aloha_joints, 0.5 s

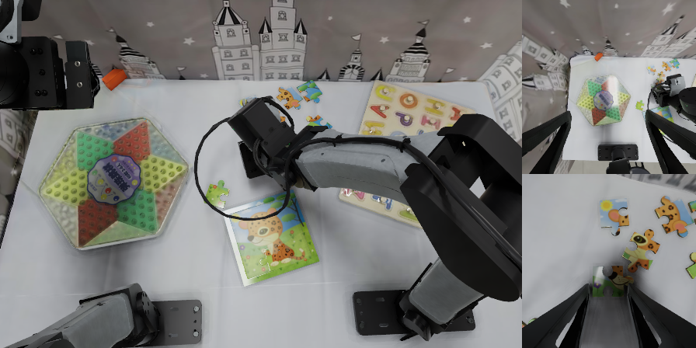R joints 44 104 52 -10 13 26, 312 14 15, 49 15 -86, 26 -97 -2, 51. L joints 12 76 98 -84 6 10, 271 271 314, 47 0 -88, 0 -100 0, 98. Camera 10 38 684, 35 -3 -94, -4 -100 1
[0.210, 1.324, 1.705, -1.467, 0.100, 0.182, 1.00, 0.768, 1.819, 0.910, -0.173, 0.235, 0.446, 0.52]

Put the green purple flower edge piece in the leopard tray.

[0.210, 1.324, 1.705, -1.467, 0.100, 0.182, 1.00, 0.766, 1.825, 0.921, -0.196, 0.234, 0.449, 0.35]
